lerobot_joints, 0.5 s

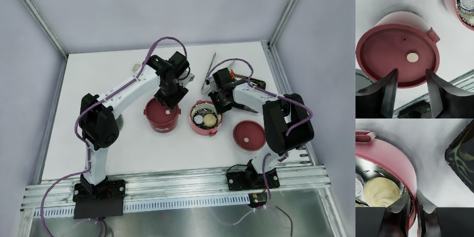R joints 17 94 55 -31 0 -3, 308 -212 49, 34 10 -94, 33 -94 2, 11. L joints -45 120 112 -71 0 0, 297 12 143, 15 -15 -98, -70 -71 0, 44. Camera -151 -8 888, 46 -2 -89, -7 -100 -2
{"right_j1.pos": 16.9, "right_j2.pos": 93.9, "right_j3.pos": 54.9, "right_j4.pos": -31.1, "right_j5.pos": -0.3, "right_j6.pos": -2.6, "right_grip.pos": 12, "left_j1.pos": -44.9, "left_j2.pos": 119.6, "left_j3.pos": 111.8, "left_j4.pos": -70.6, "left_j5.pos": -0.1, "left_j6.pos": -0.5, "left_grip.pos": 49}

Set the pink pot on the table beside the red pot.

{"right_j1.pos": 16.8, "right_j2.pos": 93.7, "right_j3.pos": 54.6, "right_j4.pos": -30.5, "right_j5.pos": -1.1, "right_j6.pos": -2.7, "right_grip.pos": 0, "left_j1.pos": -44.8, "left_j2.pos": 118.3, "left_j3.pos": 105.8, "left_j4.pos": -65.1, "left_j5.pos": 0.1, "left_j6.pos": -0.9, "left_grip.pos": 48}
